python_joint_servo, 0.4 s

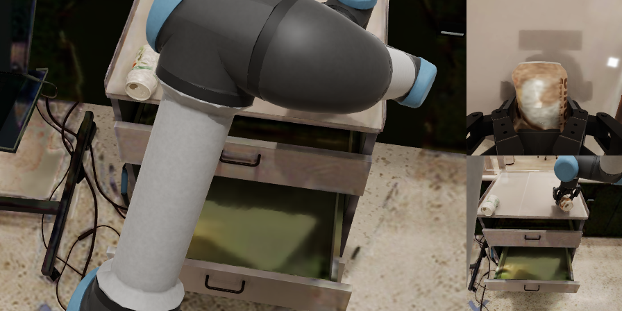R joints -205 -54 96 -141 -82 -39, 683 -139 803, 20 6 -98, 24 -97 -1, 59. Camera -247 -56 1764, 59 7 -80, 12 -99 0
arm.servo_j([-3.584, -0.947, 1.683, -2.464, -1.437, -0.673])
arm.gripper.move(0.059)

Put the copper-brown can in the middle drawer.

arm.servo_j([-3.590, -1.232, 1.908, -2.423, -1.469, -0.532])
arm.gripper.move(0.019)
